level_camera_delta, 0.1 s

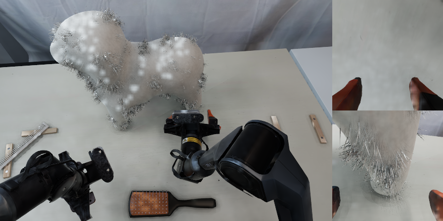R 104 643 421, 11 31 94, 99 -14 -7, 96. L -193 624 179, -4 98 20, 46 20 -87, 51. Camera 701, 3 83 56, 100 -3 0

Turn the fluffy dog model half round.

R505507522503499499499 L500500500500500500501
